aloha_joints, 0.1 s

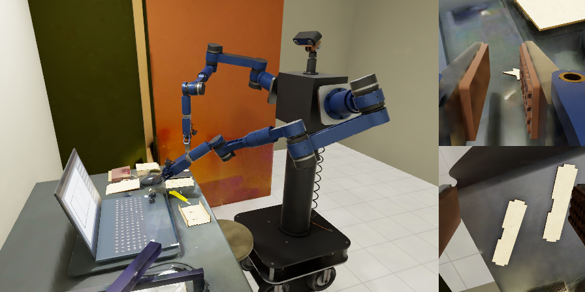R joints 3 53 -81 -78 -77 77, 503 -245 103, 0 1 -100, 34 94 1, 59. L joints 15 89 -50 -21 38 -88, 711 0 71, 78 -27 -57, -33 -94 0, 17. Camera 824 1152 641, -32 -88 -34, -94 34 0
[0.262, 1.554, -0.881, -0.360, 0.665, -1.537, 0.22, 0.052, 0.924, -1.409, -1.368, -1.345, 1.349, 0.78]

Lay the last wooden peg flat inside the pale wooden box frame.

[0.267, 1.727, -0.590, -0.385, 0.548, -1.487, 0.24, 0.052, 0.924, -1.409, -1.368, -1.345, 1.349, 0.80]
